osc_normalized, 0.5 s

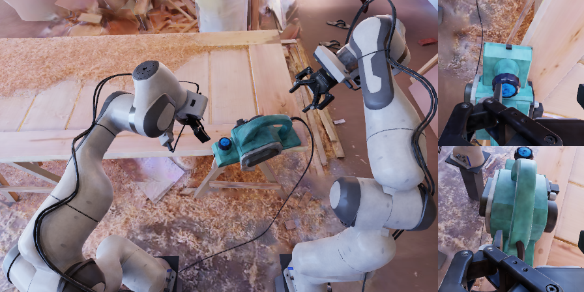R 480 -243 1026, -19 67 -72, 93 36 10, 88. L 403 87 976, 16 -32 -93, 92 39 3, 88. Camera -119 24 1685, 54 1 -84, -1 -100 -2

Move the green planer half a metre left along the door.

[0.019, 0.061, -0.029, 0.067, 0.092, -0.080, -1.00, 0.031, -0.101, -0.035, 0.013, 0.019, -0.106, -1.00]
